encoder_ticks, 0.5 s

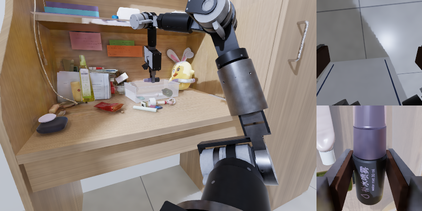R joints 65 76 -93 -53 -25 -87 119, 533 -763 98, 18 -27 -95, 74 -60 31, 26. L joints -5 101 -61 -111 -132 142 -12, 328 266 -100, 0 6 -100, -71 70 4, 74. Torso joints 68. Base. Head -62 17. Camera 92 -40 215, 47 -83 -31, -87 -49 -1
2788,2917,993,1440,1765,1057,3399,26,1988,3196,1358,783,545,3667,1913,74,68,0,0,2048,1344,2243

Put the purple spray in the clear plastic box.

2796,2912,989,1380,1760,1106,3418,19,1988,3196,1358,783,545,3667,1913,74,68,0,0,2048,1345,2243
